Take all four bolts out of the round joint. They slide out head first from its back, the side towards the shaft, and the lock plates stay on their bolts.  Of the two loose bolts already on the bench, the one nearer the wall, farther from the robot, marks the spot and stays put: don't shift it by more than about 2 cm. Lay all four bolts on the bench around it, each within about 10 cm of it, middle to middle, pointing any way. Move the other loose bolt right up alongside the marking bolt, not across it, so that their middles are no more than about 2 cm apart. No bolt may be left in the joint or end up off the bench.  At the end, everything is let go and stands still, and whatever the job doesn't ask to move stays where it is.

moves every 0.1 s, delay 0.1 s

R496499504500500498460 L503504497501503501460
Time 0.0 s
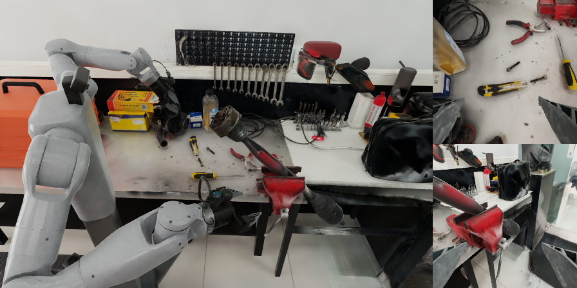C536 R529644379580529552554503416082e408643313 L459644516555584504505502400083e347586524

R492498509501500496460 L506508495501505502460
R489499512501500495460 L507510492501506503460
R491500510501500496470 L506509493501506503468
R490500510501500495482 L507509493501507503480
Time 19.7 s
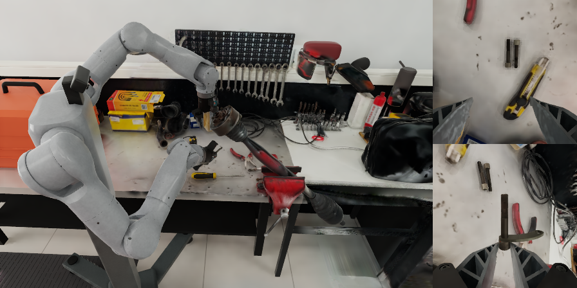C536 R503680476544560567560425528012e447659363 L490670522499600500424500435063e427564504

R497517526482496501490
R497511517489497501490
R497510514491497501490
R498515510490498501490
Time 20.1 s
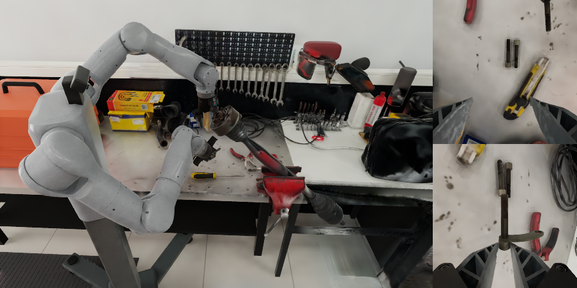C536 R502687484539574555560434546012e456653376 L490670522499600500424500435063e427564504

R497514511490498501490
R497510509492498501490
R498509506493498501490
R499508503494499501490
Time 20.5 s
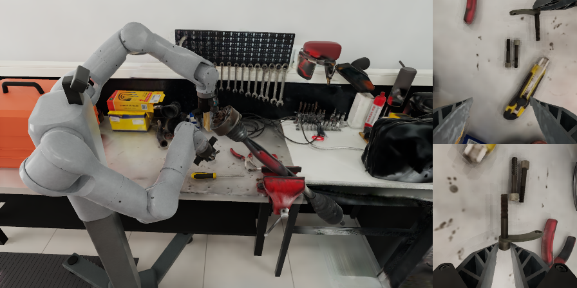C536 R501692488536581546559442556012e458650384 L490670522499600500424500435063e427564504

R499508502494499501490
R499507502495499500490
R499507502495499500490
R498508502495499501490
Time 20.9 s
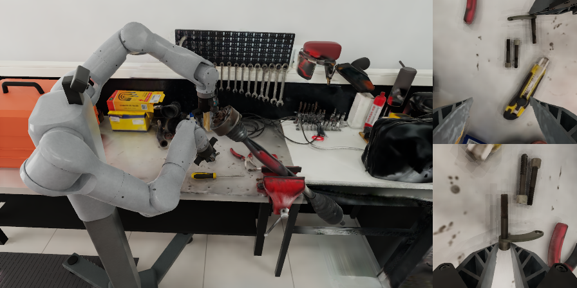C536 R501696488535585540559447561012e459648388 L490670522499600500424500435063e427564504

R499505502496499501490
R499502501
hold
R498501499
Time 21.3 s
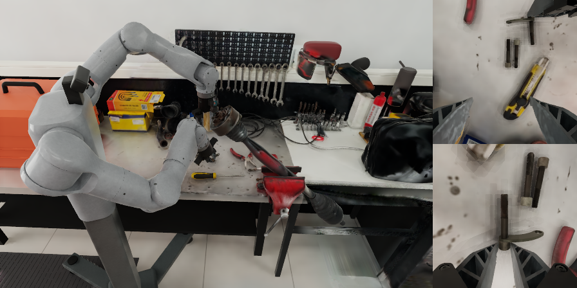C536 R501697489534586537559449563012e459646391 L490670522499600500424500435063e427564504

R499501499
hold
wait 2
R500501500500500500514
R500501500500500500511
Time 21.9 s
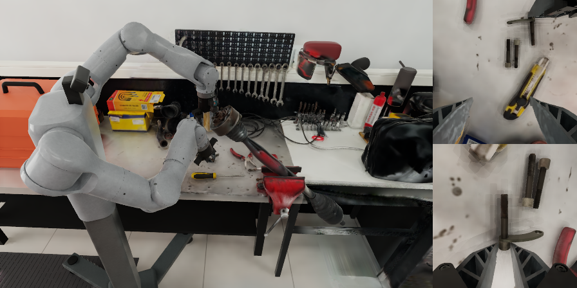C536 R500697489534587537559450563013e459646391 L490670522499600500424500435063e427564504

R500500500500500500509
hold
hold
hold
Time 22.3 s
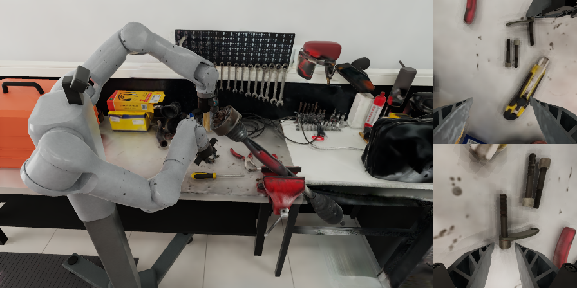C536 R501697489534587537559450563022e459646390 L490670522499600500424500435063e427564504

R494490497505502505500
R487480495510503511500
R481472488512504514500
R476470483512505515500
R474469477513505515500
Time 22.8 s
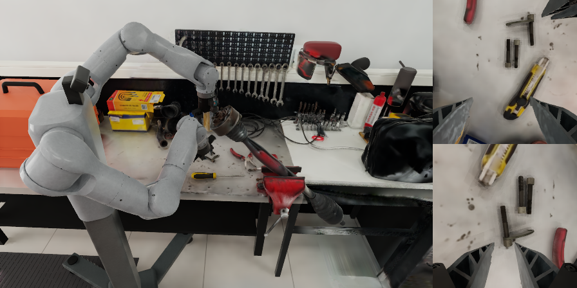C536 R494688487522585547569452554022e458649383 L490670522499600500424500435063e427564504

R474470473513505515500
R478471467512505515540e492511458
R481472464512505515540e491508456
R489473460512505514531
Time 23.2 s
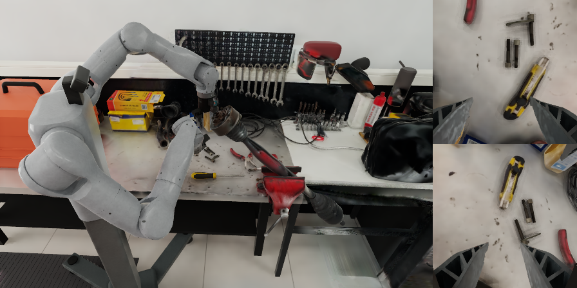C536 R482675477506578562582460541044e455654369 L490670522499600500424500435063e427564504

R491475458512505514512
R495476457512505515500
R497476456512505515500e479503458
R502476456512506515500e481499458
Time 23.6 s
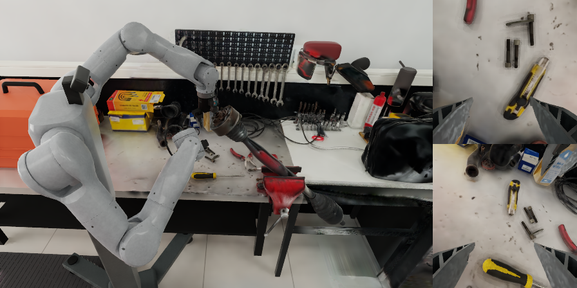C536 R478663462495565576591473530065e447658354 L490670522499600500424500435063e427564504

R508478455511506514500
R511478456511506514500
R512477457511505515500
R514475460511505515500e489492473
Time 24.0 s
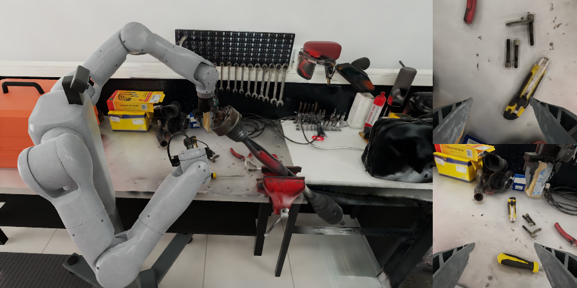C536 R480652445487548587597488521065e440658342 L490670522499600500424500435063e427564504

R518474461511506515500e494488472
R523476462506507516500
R524475465503507518500
R526469469503507518500e513481483
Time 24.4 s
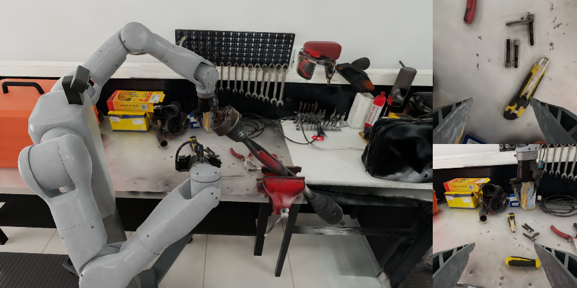C536 R486641430484532593599510513065e438654334 L490670522499600500424500435063e427564504

R529466472503507518500e516477481
R532468475501507518500
R532465479503507518500
R532461485504507517500
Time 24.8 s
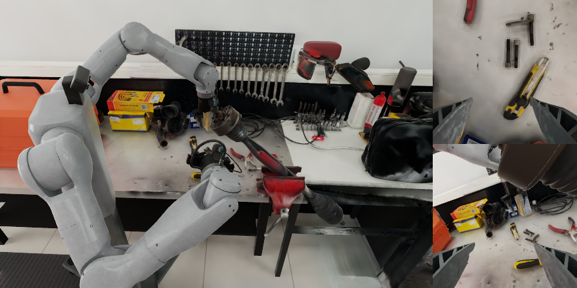C536 R496627420485524596593537506065e444647328 L490670522499600500424500435063e427564504

R533460490504506517500e522459476
R533463497502506517500
R535465499500508518500e521441473
R530469505500507517500e518451484
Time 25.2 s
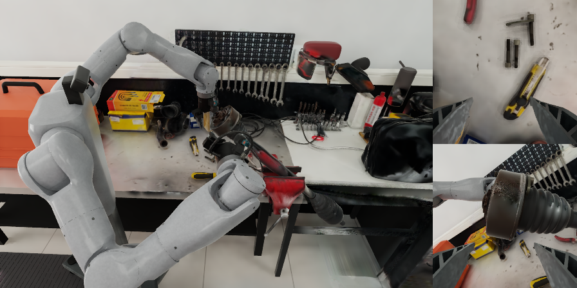C536 R508611418487512598580560503065e452634323 L490670522499600500424500435063e427564504

R525474509500507516500
R514486506500504508500
R504495502
hold
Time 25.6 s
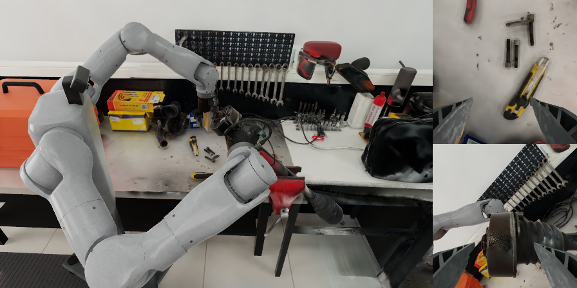C536 R516603421492509599568573499065e456622320 L490670522499600500424500435063e427564505

hold
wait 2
L501501497499501499500e499500501
L506505490497505497500e499503503
L512509478493509494500e498506507
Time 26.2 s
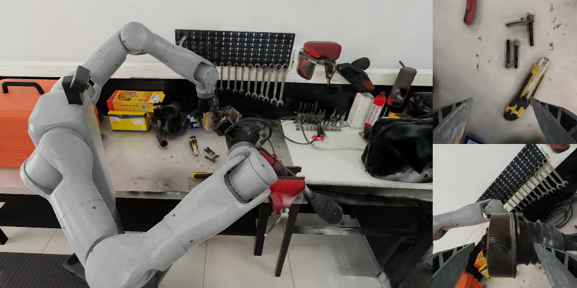C536 R516603421492509599568573499065e457622320 L491670521501600499423500436063e427564505

L517513466489512491500e497509510
L520512455485515488500e496512513
L524508445482517484500e494514515
L526500437480518481500e492516517
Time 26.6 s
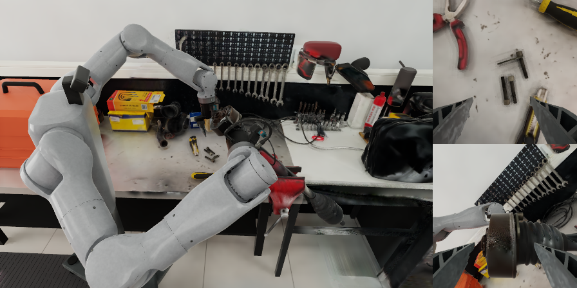C536 R516603421492509599568573499065e457622320 L499674506514597481412503452063e426568509

L526489432478518478500e491517517
L525476429476517476500e490518517
L521464431475516474500e488519518
L517451436474514473500e487519517
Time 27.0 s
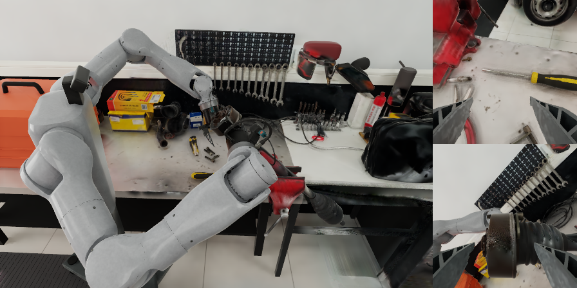C536 R516603421492509599568573499065e457622320 L510667479534577446406522472063e422575516

L510441444474513473500e486518516
L504434453475511474500e486517514
L498432464477509475500e486516513
L494434474479508477500e486514511
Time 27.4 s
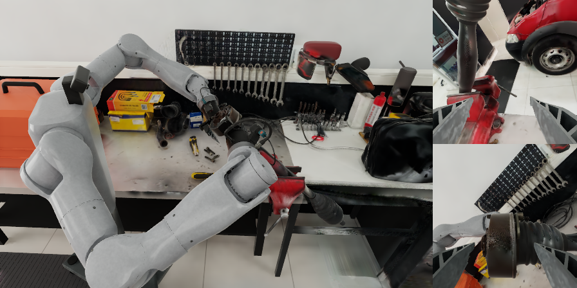C536 R516603421492509599568573499065e457622320 L513642457544536418416548476063e417581522

L490441483481506480500e488512509
L489451490485505484500e490510507
L489464494489504489500e492507505
L494478497493502493500e495504503
